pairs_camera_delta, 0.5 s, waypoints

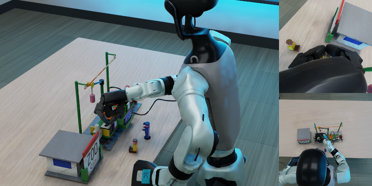R -104 102 1374, -14 95 -28, -98 -17 -9, 0, tips -9 80 122, -7 86 119, -47 42 56. L 51 231 1212, 40 14 91, -88 -23 42, 0, tips 8 76 122, 7 83 124, 46 40 54. Camera 861, 0 -87 -50

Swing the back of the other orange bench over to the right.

R: position x=+10 y=-7 z=+19 rotation rx=-1.0 ry=+0.0 rz=-0.5 index index_x=+0 index_y=+0 index_z=+0 | L: position x=+0 y=+0 z=+0 rotation rx=+0.0 ry=+0.1 rz=+0.0 thumb thumb_x=+0 thumb_y=+0 thumb_z=+0 index index_x=+0 index_y=+0 index_z=+0 middle middle_x=+0 middle_y=+0 middle_z=+0
